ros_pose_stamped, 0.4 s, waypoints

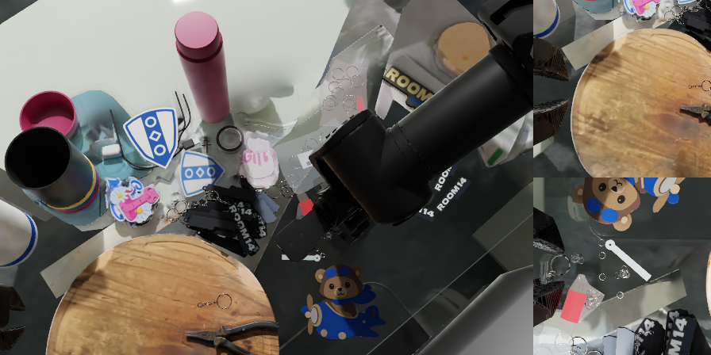R 271 -185 12, 1 0 -100, 100 3 1, 34. L 427 292 150, -14 -22 -97, -84 55 -1, 23. Camera 183 33 976, 22 -17 -96, -61 -79 0
right_pose: {position: {x: 0.2706, y: -0.1847, z: 0.0116}, orientation: {x: 0.695, y: 0.719, z: 0.001, w: 0.003}}
right_gripper: {position: 0.0342}
left_pose: {position: {x: 0.4272, y: 0.2916, z: 0.1497}, orientation: {x: 0.472, y: -0.872, z: 0.064, w: 0.113}}
left_gripper: {position: 0.0232}

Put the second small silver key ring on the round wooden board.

right_pose: {position: {x: 0.2706, y: -0.1851, z: 0.0119}, orientation: {x: 0.694, y: 0.720, z: 0.001, w: 0.002}}
right_gripper: {position: 0.0121}
left_pose: {position: {x: 0.4275, y: 0.2918, z: 0.1499}, orientation: {x: 0.472, y: -0.872, z: 0.064, w: 0.113}}
left_gripper: {position: 0.0243}
